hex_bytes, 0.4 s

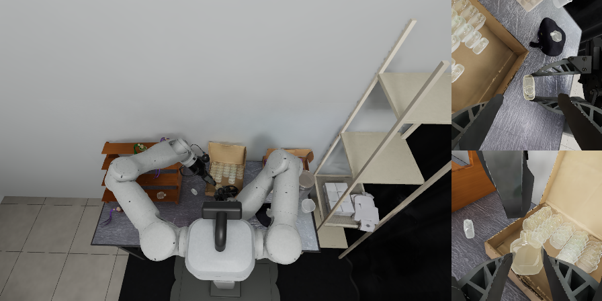R -53 1172 516, -33 59 74, 83 -20 52, 35. L -88 1133 543, 60 74 -31, 33 -58 -75, 70. Camera 1308, -1 84 54, 100 2 0

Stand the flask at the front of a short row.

800800800800800800B427FE80D8B37F37F57C5968
